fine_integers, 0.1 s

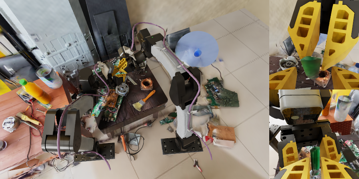R 351 57 241, -22 89 -40, 97 24 -1, 10. L 350 58 209, 47 -88 -7, -87 -47 10, 43. Camera -97 14 843, 47 -2 -88, -8 -100 -2
35087,5741,24145,-12862,-16347,-8369,1049,34968,5782,20866,16488,-8757,14429,4330

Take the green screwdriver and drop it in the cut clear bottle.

35092,5744,23932,-12885,-16338,-8316,0,34980,5783,20893,16487,-8729,14425,4414
